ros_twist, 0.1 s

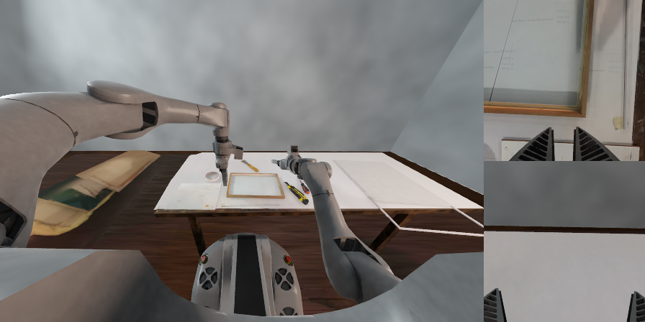R 512 -232 110, 90 0 -43, 0 -100 0, 119. L 327 113 85, 0 0 -100, -100 -5 0, 19. Base. Camera -242 23 547, 86 0 -50, 1 -100 0

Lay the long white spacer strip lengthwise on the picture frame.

right_twist: {linear: {x: 0.000, y: 0.000, z: 0.000}, angular: {x: 0.00, y: 0.00, z: 0.00}}
right_gripper: {position: 0.119}
left_twist: {linear: {x: -0.121, y: -0.021, z: -0.018}, angular: {x: 0.02, y: -0.06, z: -0.02}}
left_gripper: {position: 0.019}
cmd_vel: {linear: {x: 0.000, y: 0.000}, angular: {z: 0.00}}
